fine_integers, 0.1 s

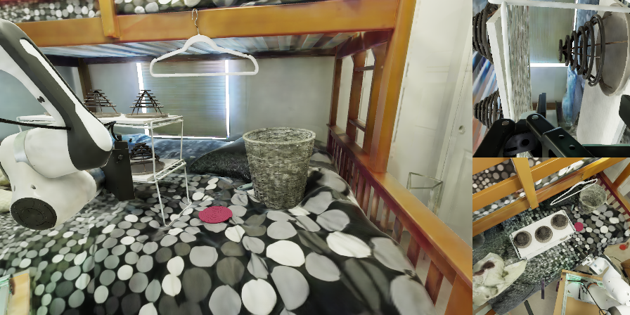R 287 -370 362, 83 -55 -4, -2 4 -100, 71. Camera -498 -238 587, 77 -56 -31, -60 -80 -2
28737,-36977,36235,-8722,16645,-15893,7105

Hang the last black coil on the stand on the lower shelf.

28709,-36924,36340,-8707,16625,-15864,7040
